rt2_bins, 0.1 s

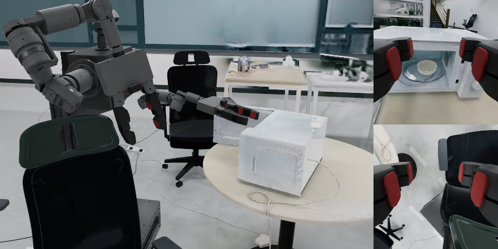R 415 -417 384, 28 2 -96, -66 -72 -21, 106. L 773 200 257, 90 -41 -13, -42 -91 1, 106. Base. Camera 801 -1546 847, -19 92 -34, 98 20 0

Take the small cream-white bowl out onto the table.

0 128 128 128 128 128 128 0 132 134 110 126 137 143 0 128 128 128
